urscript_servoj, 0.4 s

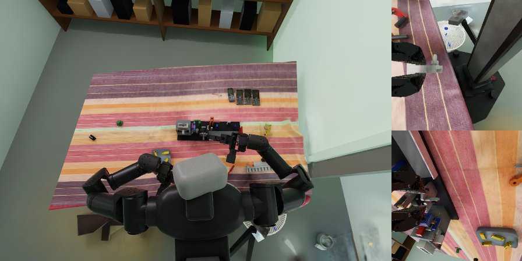R joints -9 -50 28 -109 63 -40 30, 379 -91 106, 32 65 -69, 5 71 70, 22. L joints -21 58 -62 -126 -48 -48 -60, 92 88 71, -31 -34 -89, 28 86 -42, 15. Camera 66 0 1286, 30 0 -96, -5 -100 -2
servoj([-0.1544, -0.8701, 0.4957, -1.9108, 1.0997, -0.6971, 0.5237]) # right
rq_move(193) # right
servoj([-0.3585, 1.0146, -1.0810, -2.2034, -0.8323, -0.8423, -1.0551]) # left
rq_move(214) # left

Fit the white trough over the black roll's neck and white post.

rq_move(192) # right
servoj([-0.3483, 1.0360, -1.0274, -2.2723, -0.7448, -0.8296, -1.1322]) # left
rq_move(255) # left
